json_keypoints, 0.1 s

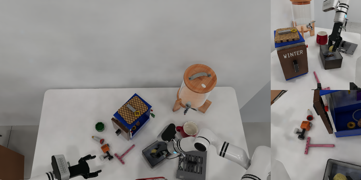R 297 -58 108, 7 51 -86, 69 -65 -32, 30. L 241 222 203, 30 -78 -56, -93 -36 0, 62. Camera 55 46 1328, 44 -2 -90, -7 -100 -1
{"right": {"points": [288.2, -118.6, 211.0, 279.4, -41.6, 116.0, 313.9, -73.9, 99.8]}, "left": {"points": [205.1, 315.1, 270.3, 202.6, 207.3, 203.4, 279.2, 236.8, 203.5]}}

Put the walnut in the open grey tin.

{"right": {"points": [287.8, -117.5, 177.1, 277.1, -52.6, 76.3, 290.2, -65.5, 68.5]}, "left": {"points": [205.3, 315.0, 270.4, 202.8, 207.3, 203.4, 279.4, 236.7, 203.5]}}
